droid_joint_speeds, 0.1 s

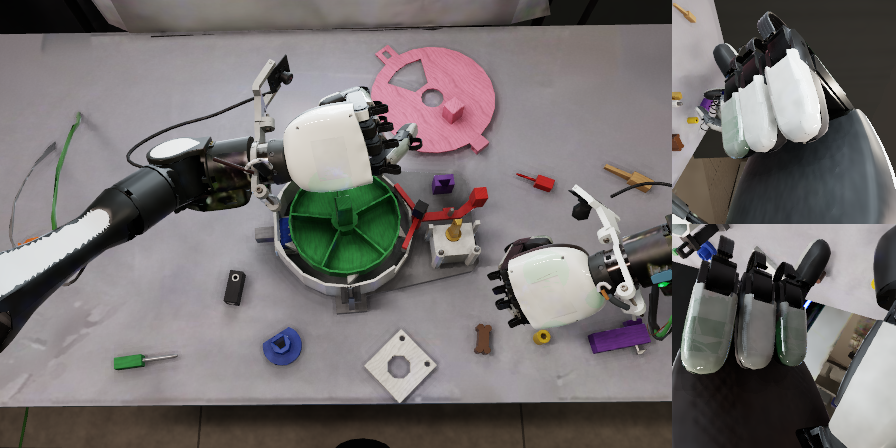R joints -44 -47 72 -94 69 -44, 344 -239 72, 0 -9 -100, 21 -97 9, 31, tips 32 98 73, 37 44 78, 25 72 2, 41 69 -11, 56 66 -23. L joints 27 -77 84 54 -61 59, 501 -26 194, 22 -55 -80, -17 -83 53, 73, tips 24 -124 76, 30 -27 86, 11 -76 7, 25 -76 -5, 41 -76 -18. Camera 149 -4 856, 33 4 -94, 1 -100 -3

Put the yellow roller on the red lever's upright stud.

[-0.45, 0.20, -0.31, 0.24, -0.18, -0.40, 0.60, 0.000, 0.000, 0.000, 0.000, 0.000, 0.000, 0.000, 0.000, 0.000, 0.000, 0.000, 0.000, 0.000, 0.000, 0.000, 0.18, -0.22, 0.41, -0.27, -0.18, -0.17, 0.16, 0.000, 0.000, 0.000, 0.000, 0.000, 0.000, 0.000, 0.000, 0.000, 0.000, 0.000, 0.000, 0.000, 0.000, 0.000]
